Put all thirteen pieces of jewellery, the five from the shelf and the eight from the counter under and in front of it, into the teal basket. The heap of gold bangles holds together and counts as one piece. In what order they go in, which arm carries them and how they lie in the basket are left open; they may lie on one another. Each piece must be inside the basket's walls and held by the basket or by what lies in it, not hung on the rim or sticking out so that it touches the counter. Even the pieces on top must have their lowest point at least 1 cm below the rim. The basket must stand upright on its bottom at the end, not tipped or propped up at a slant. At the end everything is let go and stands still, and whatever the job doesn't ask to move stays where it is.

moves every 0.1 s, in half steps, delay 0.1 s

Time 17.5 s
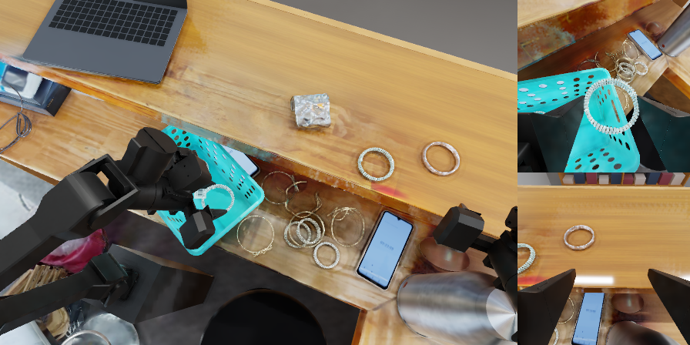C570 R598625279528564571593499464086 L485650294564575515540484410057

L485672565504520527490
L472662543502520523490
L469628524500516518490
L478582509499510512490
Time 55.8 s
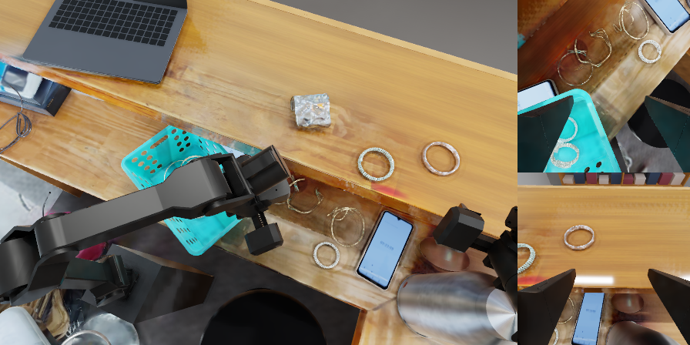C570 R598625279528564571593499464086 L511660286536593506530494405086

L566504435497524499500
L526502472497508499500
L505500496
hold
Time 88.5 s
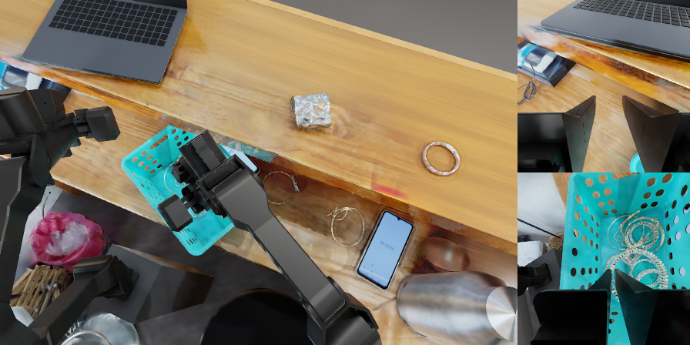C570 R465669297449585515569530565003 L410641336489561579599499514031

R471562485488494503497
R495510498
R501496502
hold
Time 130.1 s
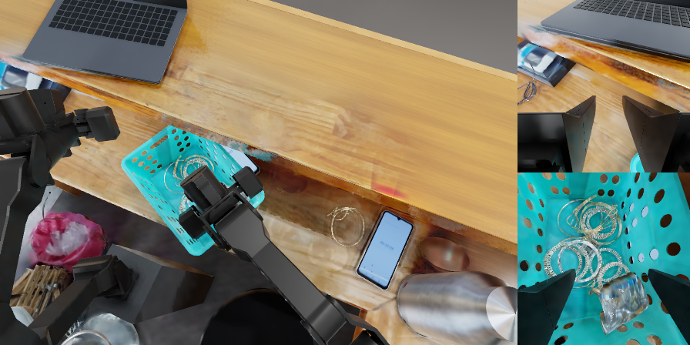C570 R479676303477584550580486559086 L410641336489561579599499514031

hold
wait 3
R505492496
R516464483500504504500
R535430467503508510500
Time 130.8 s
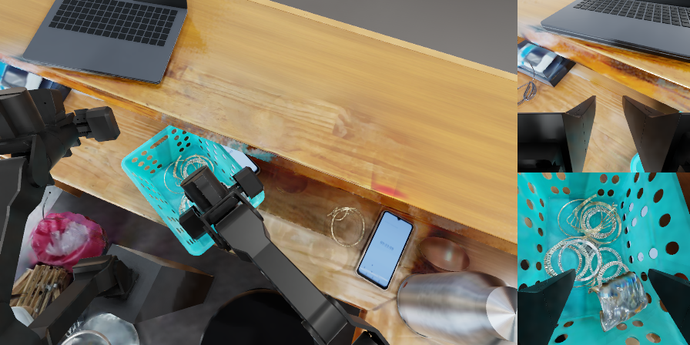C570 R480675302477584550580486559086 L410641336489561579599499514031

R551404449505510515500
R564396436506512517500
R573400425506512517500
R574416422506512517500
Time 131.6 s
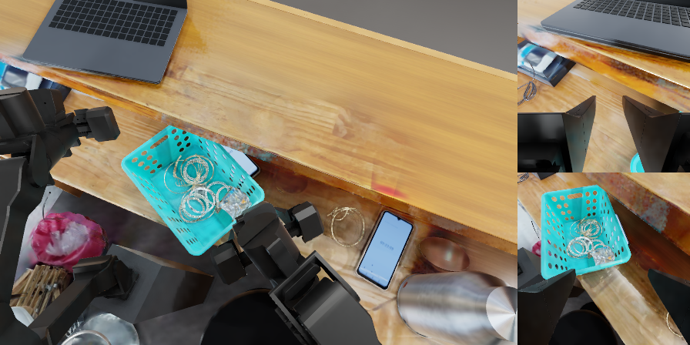C570 R503643279469574560589499546086 L410641336489561579599499514031

hold
hold
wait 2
R517520512496506497500
R567574537486522494500
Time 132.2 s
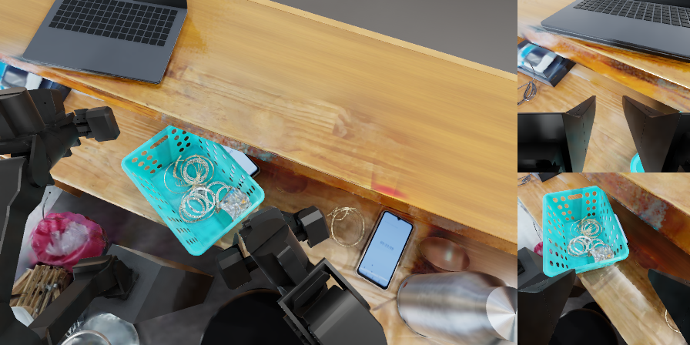C570 R504643278469574560589500546086 L410641336489561579599499514031

R629640551474538488500
R677680539465548488500
R689684509463552491500
R664652481466546494500
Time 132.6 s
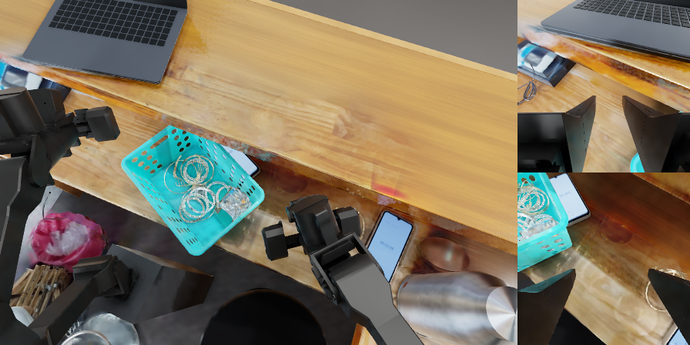C570 R531670285490586551598500520086 L410641336489561579599499514031

R607598473477530498500
R544540485491512500500
R506508499
hold
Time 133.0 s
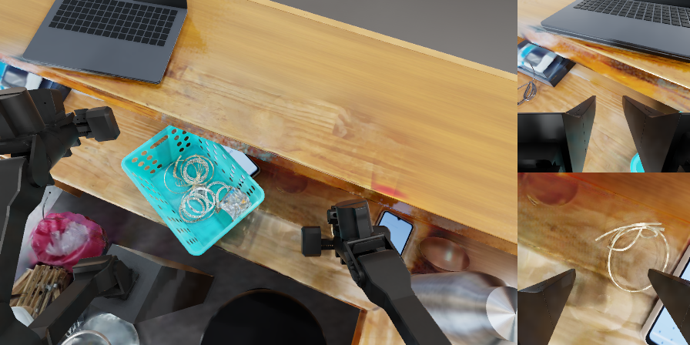C570 R550686282499592540600500502086 L410641336489561579599499514031

hold
hold
R500500500500500500460
R501504497500500500460
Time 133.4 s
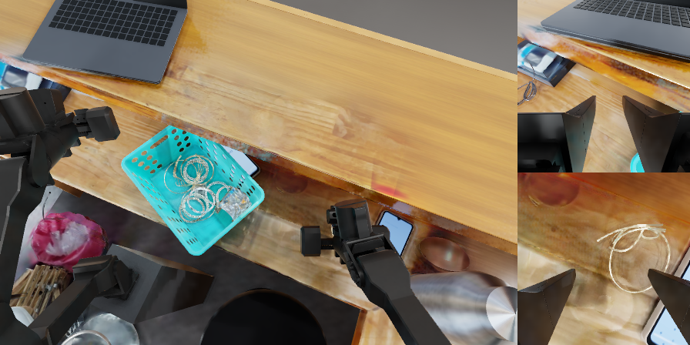C570 R550686282499591540600500502079 L410641336489561579599499514031

R500504500500500500460
R500504500500500500481
R500504500
hold
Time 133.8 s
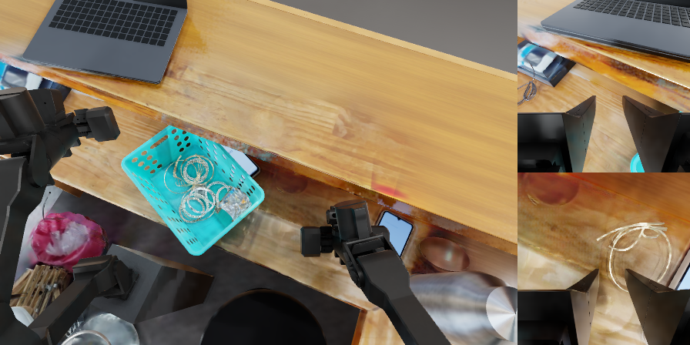C570 R550687282499591541600500502031 L410641336489561579599499514031

R500504500
R500504500
R499510503
R498518501
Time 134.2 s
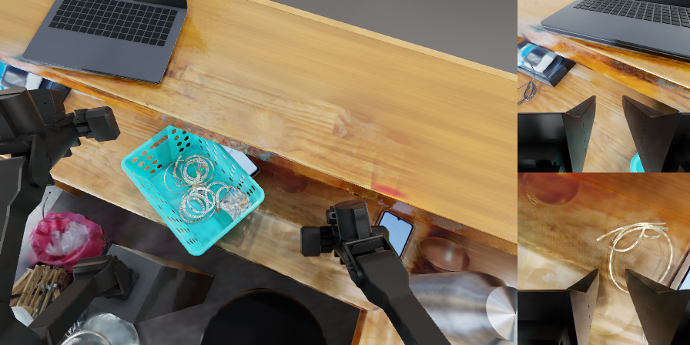C570 R550687282499591541600500502031 L410641336489561579599499514031

R500518500
R500516500
R498514501
R499512503
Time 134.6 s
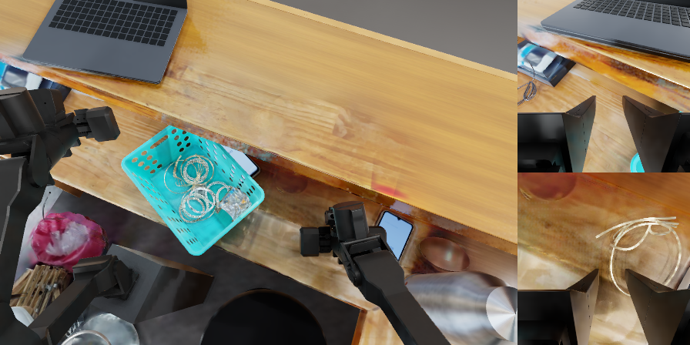C570 R550691282499591541600500502031 L410641336489561579599499514031

R499512503
R501510502
R501508497
R499502498499500498469
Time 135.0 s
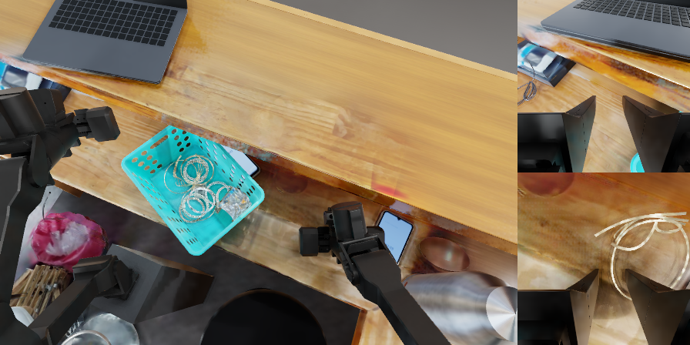C570 R550693283499591541600500502031 L410641336489561579599499514031

R500500500500500500469
R498500501500500500484
hold
hold
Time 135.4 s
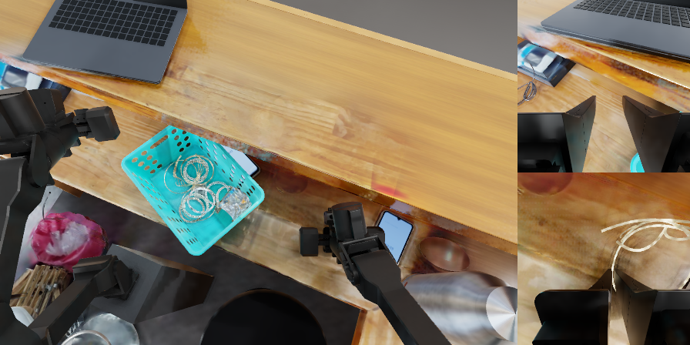C570 R550693282499591540600500502002 L410640336489561579599499514031

hold
R500488500
R499474498
R501470497
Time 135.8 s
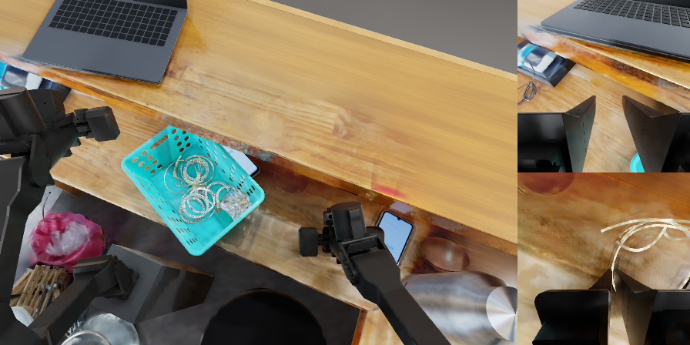C570 R549692282499592540600500502002 L410640336489561579599499514031

R501480497
R500492500
hold
hold
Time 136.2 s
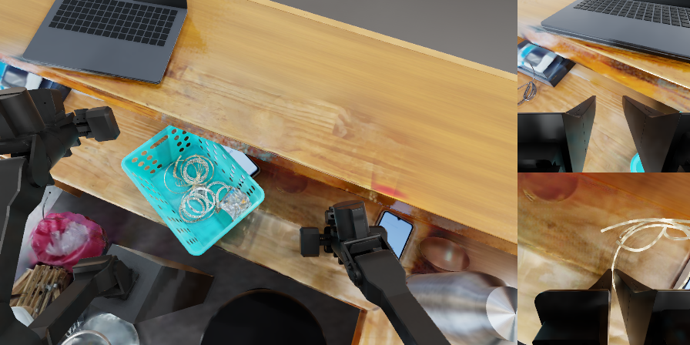C570 R549689282499592540600500502002 L410640336489561579599499514031

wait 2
R480486505502494504498
R428450521511480513498
R356402529522460523498
R297356516529444533498
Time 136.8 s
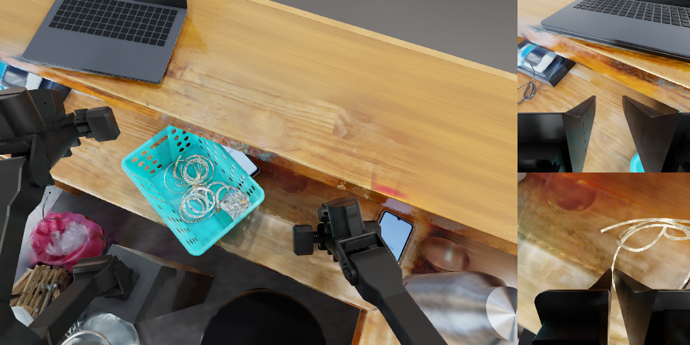C570 R540683285491589544599504511002 L410641336489561579599499514031

R269324480528436540498
R273312438527432542498
R302320407522434541498
R350350401516446532498
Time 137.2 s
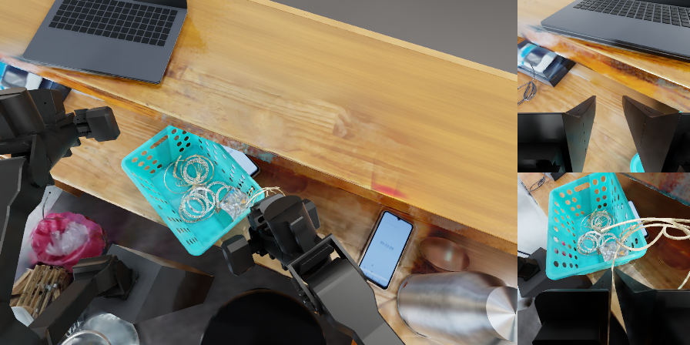C570 R496649279448572546581524554002 L410641336489561579599499514031

R413402429510466520498
R466458467504486509498
R495492494
hold
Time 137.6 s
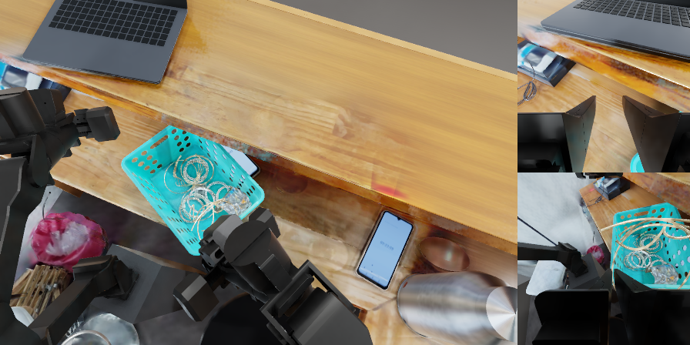C570 R480632268431562537564529571002 L410641336489561579599499514031

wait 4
R497502504
R487508519499500498498
R474512537500500496498
R460522555
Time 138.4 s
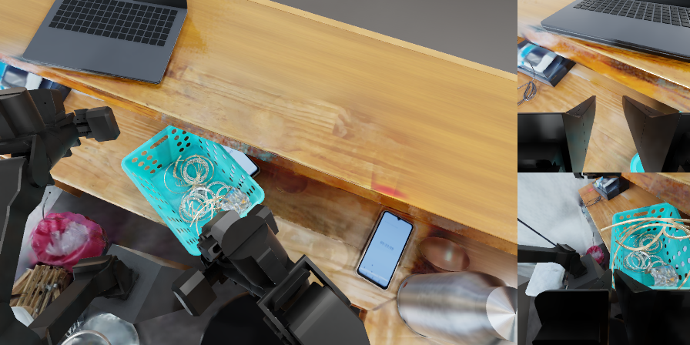C570 R478633270431563537565529570002 L410641336489561579599499514031

R451534568499500494498
R443550581498498492498
R441562589498498492498
R443574589498498492498
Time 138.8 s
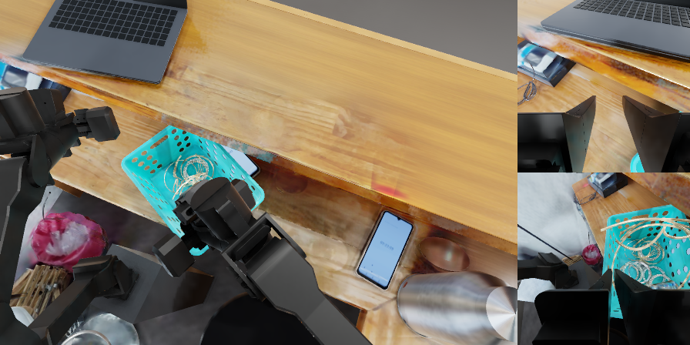C570 R468642284434566536565527571002 L410641336489561579599499514031

R444584587498498492498
R450590582499498494498
R458594574497500495498
R466590563497500495498
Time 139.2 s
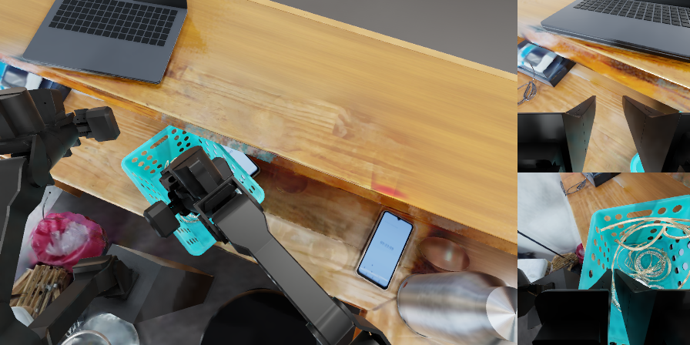C570 R458660301437570534566525571002 L410641336489561579599499514031

R475578550
R483560535500498496498
R492538520
R495512509
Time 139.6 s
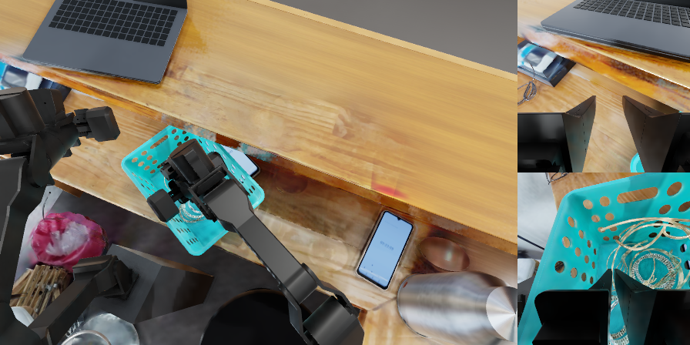C570 R454675309439573533567524571002 L410641336489561579599499514031

R499504503
hold
hold
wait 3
R500498500500500500529
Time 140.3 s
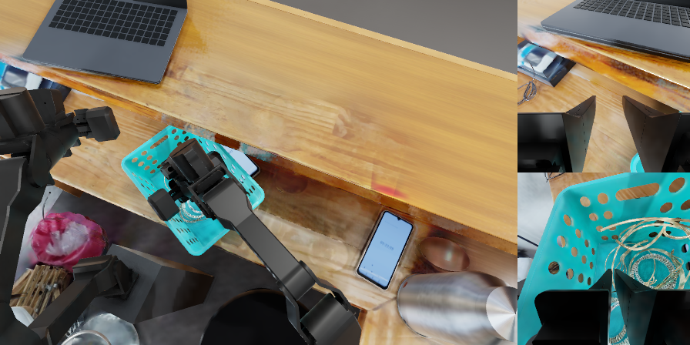C570 R454676310440573533567524571002 L410641336489561579599499514031

R499496498500500500529
R500498500500500500523
hold
hold
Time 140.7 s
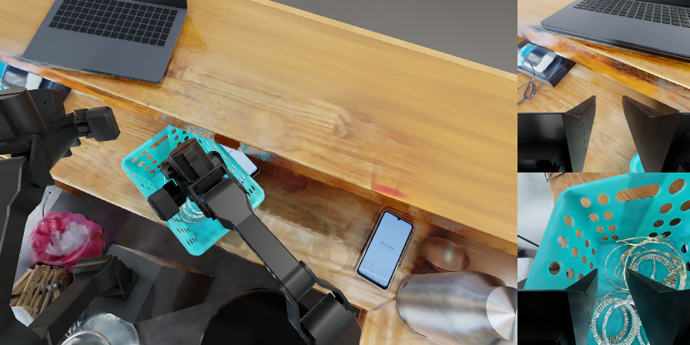C570 R454676310439573533567524571032 L410641336489561579599499514031

hold
hold
R507486492496504500500
R525452468485514501500
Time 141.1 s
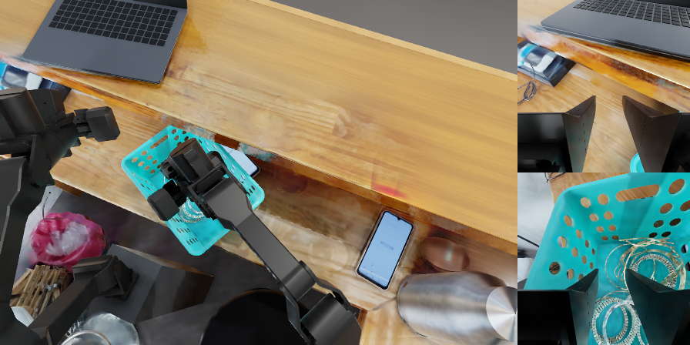C570 R454676310440573532567524571031 L410641336489561579599499514031

R552416442471528500500
R568400425465536501500
R569410422469534500500
R551444444479524499500
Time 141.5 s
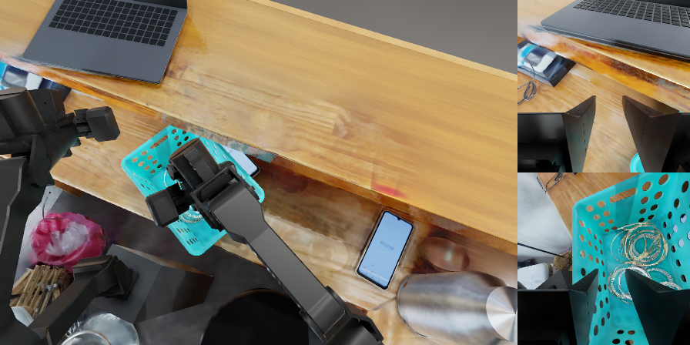C570 R463659298445578530578535552031 L410641336489561579599499514031

R524478477491510500500
R505498496
hold
hold
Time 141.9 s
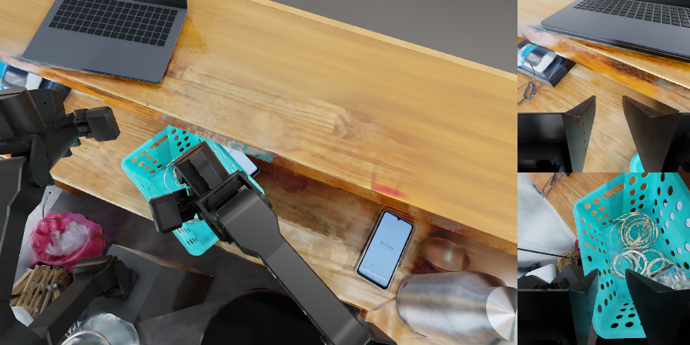C570 R468653293448580529582538543031 L410641336489561579599499514031

hold
hold
hold
hold
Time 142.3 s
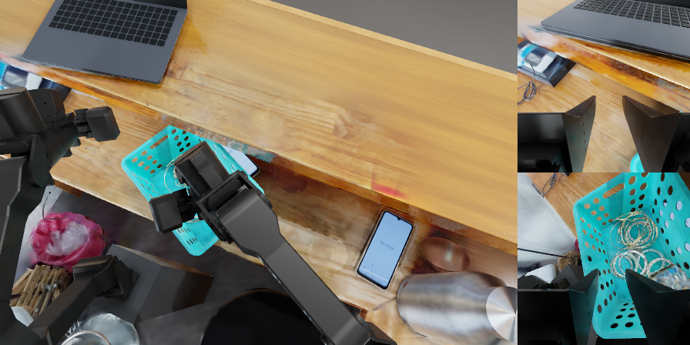C570 R468653293448580529582538543031 L410640336489561579599499514031

hold
hold
hold
hold
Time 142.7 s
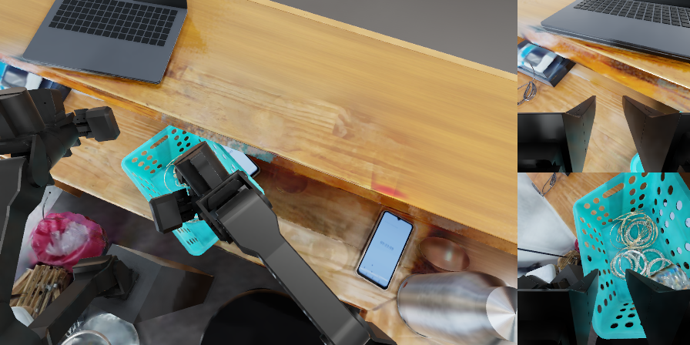C570 R468653293448580529582538543031 L410640336489561579599499514031

hold
hold
hold
hold
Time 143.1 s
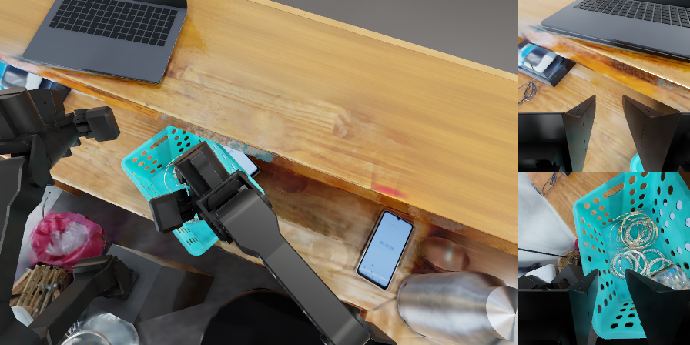C570 R468653293448580529582538543031 L410641336489561579599499514031

done
